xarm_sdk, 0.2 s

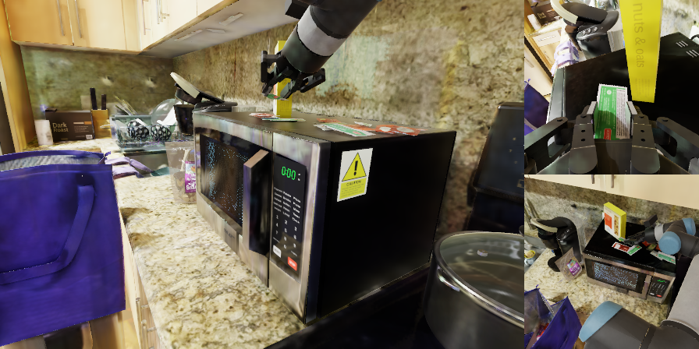R 797 -39 350, 30 78 -54, 86 -47 -19, 31. Camera 323 -449 349, 70 66 -28, 69 -72 3
arm.set_servo_cartesian([797.2, -38.6, 350.1, -160.4, -54.8, 45.5])
arm.set_gripper_position(312)

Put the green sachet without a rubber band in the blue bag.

arm.set_servo_cartesian([731.4, -1.9, 371.9, -140.1, -67.0, 26.7])
arm.set_gripper_position(1)
